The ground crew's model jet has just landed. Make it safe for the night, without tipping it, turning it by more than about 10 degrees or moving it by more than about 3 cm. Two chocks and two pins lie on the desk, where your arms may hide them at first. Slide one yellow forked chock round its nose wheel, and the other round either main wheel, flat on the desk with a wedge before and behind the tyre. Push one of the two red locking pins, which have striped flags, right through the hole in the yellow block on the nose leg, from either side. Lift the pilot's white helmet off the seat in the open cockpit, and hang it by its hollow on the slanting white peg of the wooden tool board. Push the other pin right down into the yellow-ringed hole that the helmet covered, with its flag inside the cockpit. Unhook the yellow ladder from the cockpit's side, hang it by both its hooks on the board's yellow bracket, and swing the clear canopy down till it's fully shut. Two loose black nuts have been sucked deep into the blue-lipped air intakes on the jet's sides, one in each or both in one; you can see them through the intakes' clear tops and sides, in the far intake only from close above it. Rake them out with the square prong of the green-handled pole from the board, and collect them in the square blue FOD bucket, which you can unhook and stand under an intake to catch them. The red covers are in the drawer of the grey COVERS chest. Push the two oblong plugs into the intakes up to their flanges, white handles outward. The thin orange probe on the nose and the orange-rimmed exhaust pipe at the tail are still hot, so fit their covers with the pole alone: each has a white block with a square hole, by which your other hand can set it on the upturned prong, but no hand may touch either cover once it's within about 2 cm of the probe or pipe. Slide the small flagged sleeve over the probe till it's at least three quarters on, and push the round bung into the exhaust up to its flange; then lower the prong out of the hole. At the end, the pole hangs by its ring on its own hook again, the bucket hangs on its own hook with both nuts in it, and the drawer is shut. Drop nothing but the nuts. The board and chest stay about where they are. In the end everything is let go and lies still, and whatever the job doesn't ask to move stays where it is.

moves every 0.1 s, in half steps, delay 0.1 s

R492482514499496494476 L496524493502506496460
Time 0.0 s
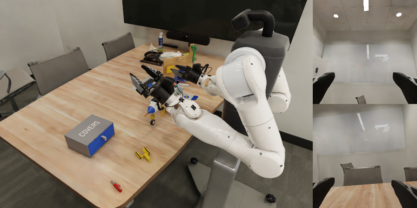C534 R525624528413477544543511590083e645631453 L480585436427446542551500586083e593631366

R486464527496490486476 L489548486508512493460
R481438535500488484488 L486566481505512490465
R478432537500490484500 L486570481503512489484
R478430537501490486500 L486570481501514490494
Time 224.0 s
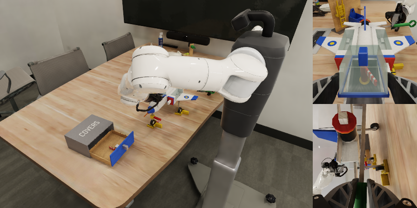C534 R567664532415506448511599494014e644589541 L501643481543551574586501450056e496559377

L498512497505500497500
L497514495507500496500e498528492
L498516492507500496500
L499512494505500497500
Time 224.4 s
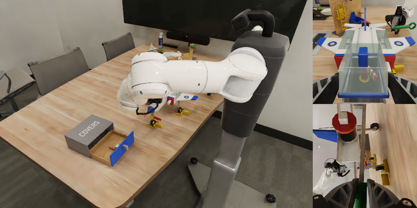C534 R567664532415506448511599494014e644589541 L500645481544547577586501450056e496562376

L500510496501500497522
L498506497497500499521
L497502499498500501513
hold
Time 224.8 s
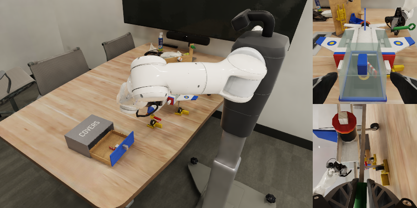C534 R567664532415506448511599494014e644589541 L500646480545544578586500450075e496564376

hold
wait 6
R515484493507496503490 L494478490
R528468485514490508490 L488456479
R538452474520486514490 L486446473497500502500
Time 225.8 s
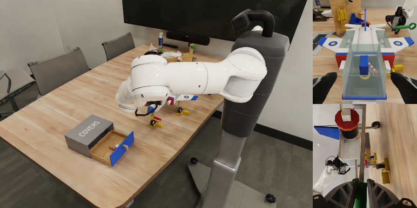C534 R569662531416507446509600498014e645587541 L499643479545545577586500450076e496563374

R539444464524482516490 L487448471496502505500
R525448457524478516490 L483472468497512514474
R508454451524476516490 L479502466495520522474
R486462446523474514490 L473516467495522526485
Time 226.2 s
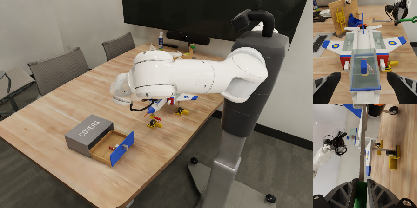C534 R576653525422508438499599514014e650577540 L496636473545550574584504446065e499558368

R473468444523474514490 L471520468495522526500e498504501
R463470443521472515490 L470522467494522525500e498506501
R460476442519472512490 L469520468496520524500
R471482464512484509490 L479514480497514514500
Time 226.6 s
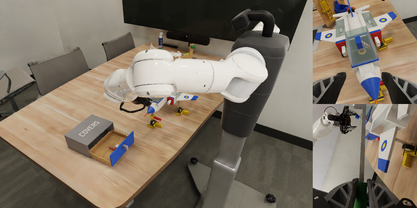C534 R572647513435513425486595529014e651573540 L490640466546562564572517432051e499557369

R472482461511482510490 L479514477497514514500
R466486448517474508490 L472522470494520520500
R468482459510482508490 L479516477495514515500
R473482460510480508490 L476514475496514516500
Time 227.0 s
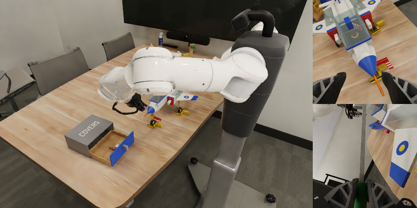C534 R565644502448519417474590536014e649574541 L484644460544571555559523422051e498556371

R472486447517472508490 L467522464495520522500
R474482462511480510490 L478512479497512514500
R481482465508480509490 L477514477495514515500
R481482453512472509490 L467522464492522521500
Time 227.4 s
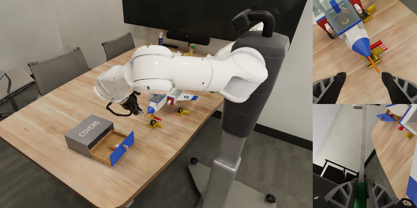C534 R561642494459523412465585539014e647577542 L480647455541577549548527417051e498556372

R479478454511474510490 L461522458491522524500e498510497
R485482467508480509490 L461522458493524523500e499512491
R492490484505490504490 L465522458493524523500
R497494495 L464522456491524524500
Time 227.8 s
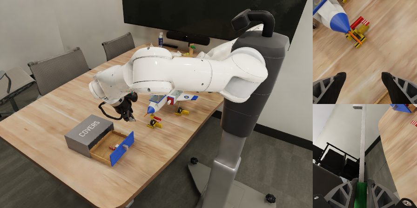C534 R558640486474529408454580538014e643581543 L472651447534587536527528408051e498557372

L470520455492526521500
L472522454492524521500
L475522455492524521500
L483520457492526521500
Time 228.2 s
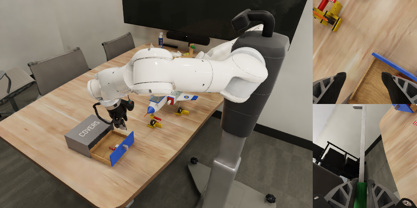C534 R558639486475529408453580538014e642582543 L463657435521595523502523403051e498557370

L487520459491526520500
L491522461491526520500
L494524466491528520500e507518473
L500524472493524516500e507518477
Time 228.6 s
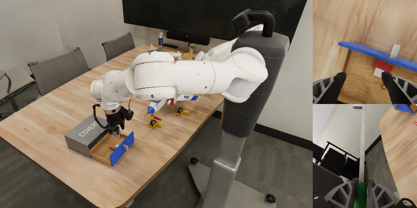C534 R558639486475529408453580538014e642582543 L458661426508599513479514403051e499558366

L504518484496516509500
L504518488495514508500
L504518491494514509500
L506518491495512508500
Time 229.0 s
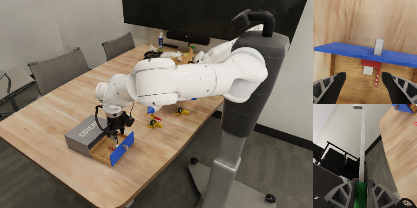C534 R558639486475529408453580538014e642582543 L457664423501600508467508406051e500560363

L505516492497512507500
L506514494499508503500
L505514497498506501500
L504514495496508505500
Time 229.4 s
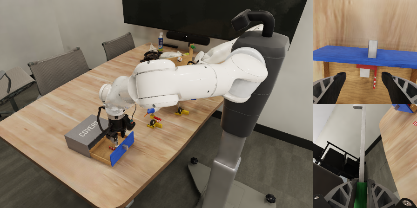C534 R558639486475529408453580538014e642582543 L457667421496600506458503409051e500561362

L504516495497510507500
L508512498498506501500
L508508498e497494507
L504504500
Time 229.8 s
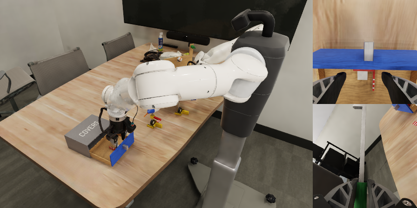C534 R558639486475529408453580538014e642582543 L457669420493600504454500411051e500561363

hold
hold
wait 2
L501512502
L500522500
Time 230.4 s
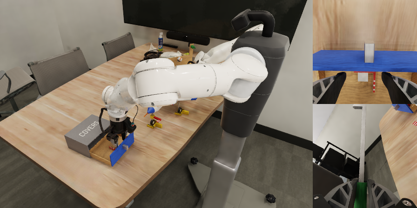C534 R558639486475529408453580538014e642582543 L458670421493600504454501411051e500561364

L499526498498502501500
L497526499
L500526500
L499522498
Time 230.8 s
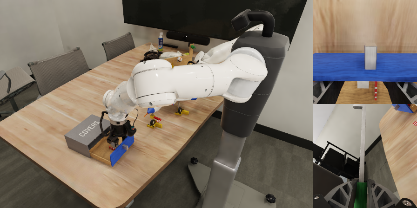C534 R558639486475529408453580538014e642582543 L457675421493600504453500412051e499563366

L498516501
L498508501
L498508501
L498512501
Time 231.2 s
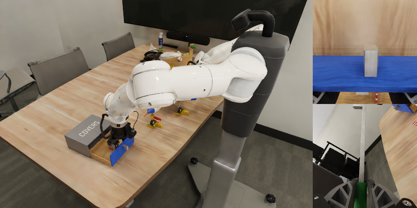C534 R558639486475529408453580538014e642582543 L457678421493600504453500412051e498564367

L500514500
L498512501
L498508501498500501460
L498502501498500501460
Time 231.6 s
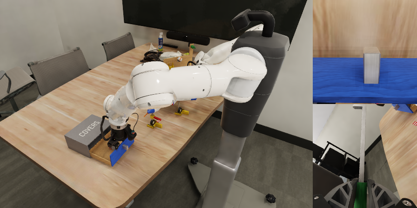C534 R558639486475529408453580538014e642582543 L457681421493600503453500412044e498565368

L500500500500500500463
L499500498500500500463
L499500498500500500463
hold
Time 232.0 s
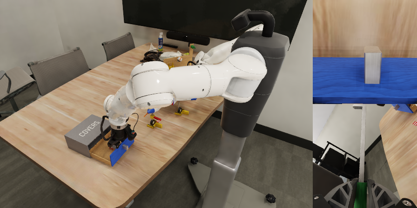C534 R558639486475529408453580538014e642582543 L457681421493600503453500412038e497565369

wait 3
L501476502
L499452503
L505438520502496496490
L515434536505490490490
L525428553508488486490
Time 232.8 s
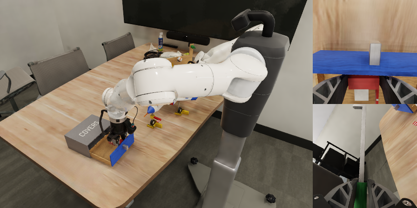C534 R558639486475529408453580538014e642582543 L458671423496600504456502410038e499561366

L532424560510488485490
L546426564512490481490
L555430560511490479490
L568436555510492478490
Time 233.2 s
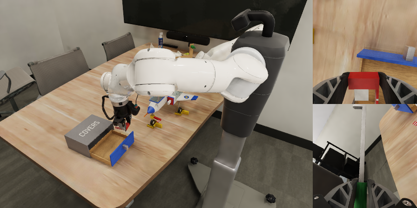C534 R558639486475529408453580538014e642582543 L467656435509599512467515407038e499555368

L575440550510492478490
L569454537507494481490
L562466528505496485490e504500488
L559470525505498485490e503506486
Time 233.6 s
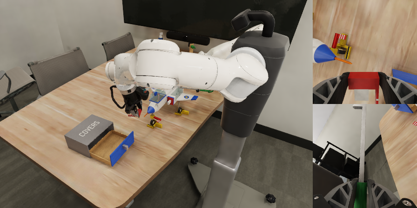C534 R558639486475529408453580538014e642582543 L480645444522596520475525407038e501550368

L538482517504500491490
L536482513504498491490
L554474519504496488490
L562470521505498485490
